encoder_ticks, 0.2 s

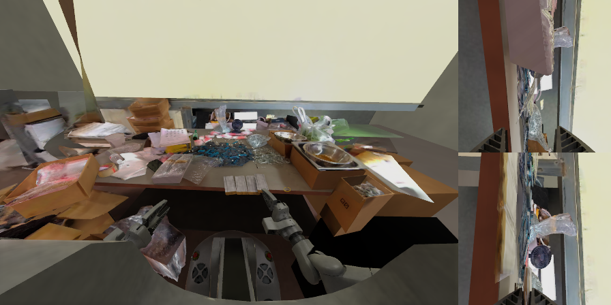R joints -73 -61 -79 -109 -26 -38 -51, 260 -167 28, 96 28 1, -1 0 100, 4. L joints 116 0 -42 -97 -81 59 -34, 154 325 41, 94 -33 0, -1 0 100, 38. Base. Camera -237 23 564, 86 0 -51, 0 -100 0
1220,1351,1153,806,1751,1615,1471,4,3371,2046,1569,945,1122,2716,1656,38,0,0,2048

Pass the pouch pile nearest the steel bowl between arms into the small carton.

1191,1351,1175,783,1698,1613,1507,2,3371,2046,1569,945,1122,2716,1656,39,0,0,2048
